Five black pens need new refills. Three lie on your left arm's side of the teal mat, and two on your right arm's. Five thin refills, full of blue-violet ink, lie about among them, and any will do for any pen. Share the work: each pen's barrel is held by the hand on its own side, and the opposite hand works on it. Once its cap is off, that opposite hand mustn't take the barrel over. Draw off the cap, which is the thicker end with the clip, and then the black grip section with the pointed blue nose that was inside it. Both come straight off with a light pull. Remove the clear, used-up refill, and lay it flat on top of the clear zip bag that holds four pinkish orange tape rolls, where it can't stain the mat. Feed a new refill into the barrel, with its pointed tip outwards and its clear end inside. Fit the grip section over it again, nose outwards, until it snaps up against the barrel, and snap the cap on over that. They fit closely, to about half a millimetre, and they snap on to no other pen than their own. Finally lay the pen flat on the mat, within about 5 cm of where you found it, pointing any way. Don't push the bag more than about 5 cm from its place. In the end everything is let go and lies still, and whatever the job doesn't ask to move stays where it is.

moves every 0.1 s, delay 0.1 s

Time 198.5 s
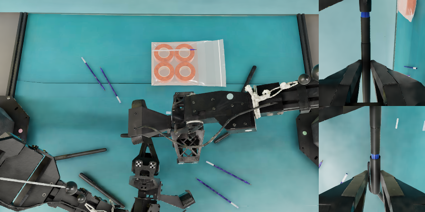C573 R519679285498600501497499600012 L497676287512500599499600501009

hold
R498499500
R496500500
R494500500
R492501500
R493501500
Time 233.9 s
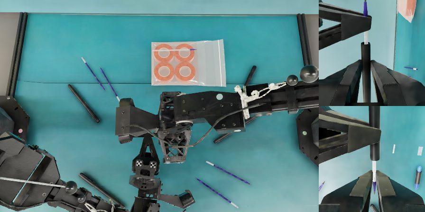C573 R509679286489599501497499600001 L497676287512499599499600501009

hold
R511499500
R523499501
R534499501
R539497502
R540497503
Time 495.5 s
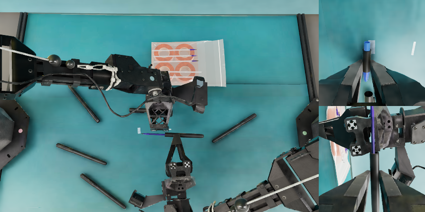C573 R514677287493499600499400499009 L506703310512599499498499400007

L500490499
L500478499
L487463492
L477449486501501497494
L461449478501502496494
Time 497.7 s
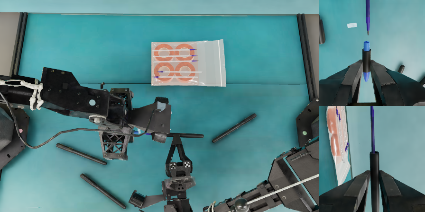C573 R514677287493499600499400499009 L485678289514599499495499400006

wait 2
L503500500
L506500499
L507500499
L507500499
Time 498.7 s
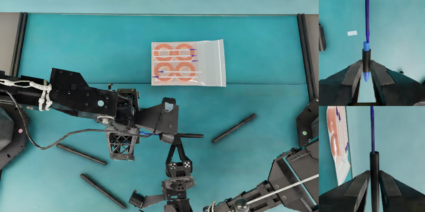C573 R514677287493499600499400499009 L489678288514599499495499400006

L507500499
L508499499
L506499499
L507499499
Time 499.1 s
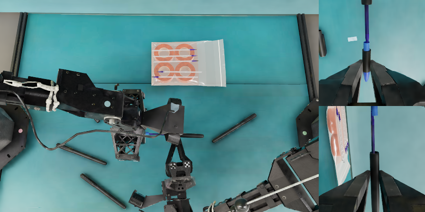C573 R514677287493499600499400499009 L491678288514599499495499400006

L507499499
L507499500
L507499499
L508499499
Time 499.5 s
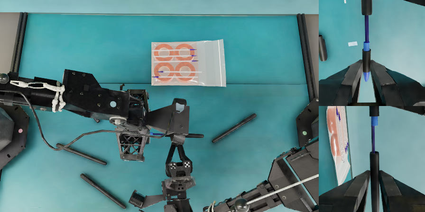C573 R514677287493499600499400499009 L494678288514599499495499400006

L507499499
L507499499
L508498499
L508498500
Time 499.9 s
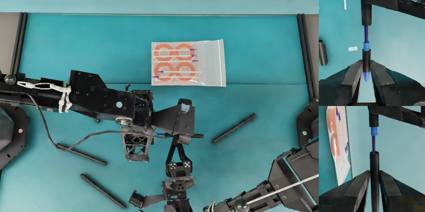C573 R514677287493499600499400499009 L496678288514599499495499400006

L507498499
L508498499
L507499499
L504498499
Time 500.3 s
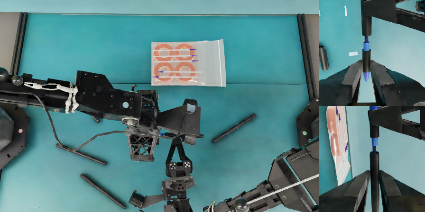C573 R514677287493499600499400499009 L499678288514599499495499400006

L501498499
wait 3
L501499499
L503500500
L504501500
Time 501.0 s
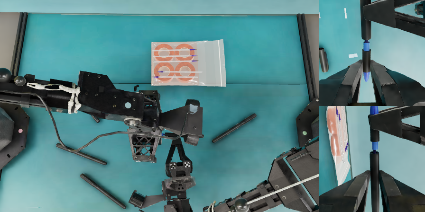C573 R514677287493499600499400499009 L500678287514599499495499400006

L505501500
L506500500
L506500500
L506500500
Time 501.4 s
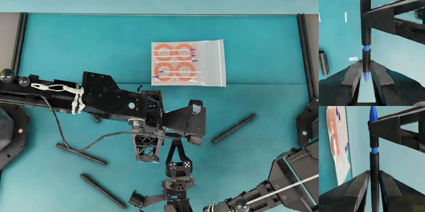C573 R514677287493499600499400499009 L501678287514599499495499400006

L507499500
L508499500
L508498500
L505499500
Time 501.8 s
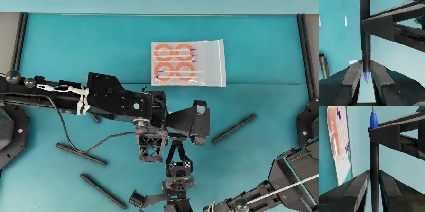C573 R514677287493499600499400499009 L503678287513599499495499400006

L505499501
L504499501
L504498501
R498499501 L504498501
R498499500 L504498501
L504498501
R498499500 L504498501
R498499500 L503498501500500498515
L501498501500500498515
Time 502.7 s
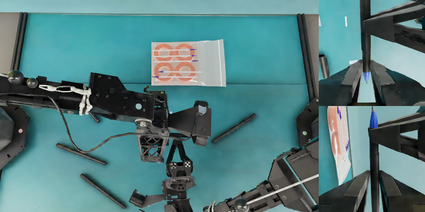C573 R514678287494500600499400500009 L503679287513599499495500400007

R498499500 L502487501500500499516
L502477502500499500507
L502477521500499499505
R502501501 L502483540
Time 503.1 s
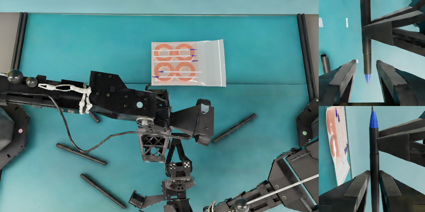C573 R514677287492499600500400499009 L504676287513599499495500400023

L487504552500498503500
L472520556501497506500
L458539544500497510500
L453547534500497512500
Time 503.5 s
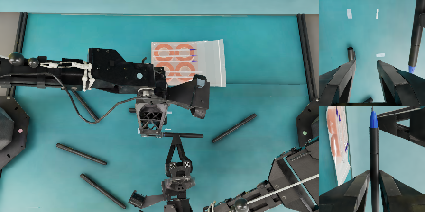C573 R514677287493499600499400499009 L500679303508600499496500400024

L466546519500498508500
L478544511500499504500
L488537504
L491529503
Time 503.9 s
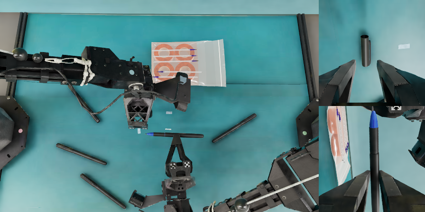C573 R514677287493499600499400499009 L491693309502600500498500400024

L492518504
L492510503
L492506503
L492505503
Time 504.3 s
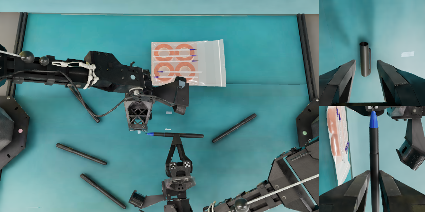C573 R514677287493499600499400499009 L491698309502600500497500400024

L491506503
L492505503
L494503503
L496503502
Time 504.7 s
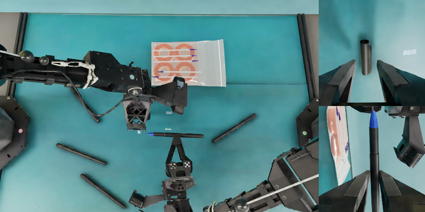C573 R514677287493499600499400499009 L490699309501600500497500400024

hold
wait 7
L500503499
L500506500500499500500
L501508500
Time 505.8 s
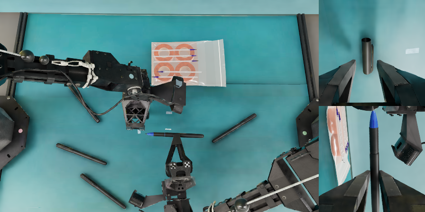C573 R514677287493499600499400499009 L489699310500600500498500400024

L501508500
L500509500
L500508500
L500505499
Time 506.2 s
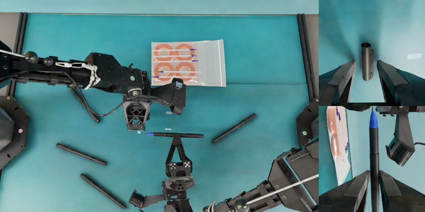C573 R514677287493499600499400499009 L489702310500600500498500400024

hold
hold
hold
hold
L500500499500499500476
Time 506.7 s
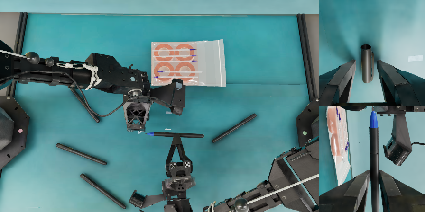C573 R514677287493499600499400499009 L489703310500600500498500400024

L500500499500499500476
L500500500500499500487
L500500500500500500488
L500500500500500500488
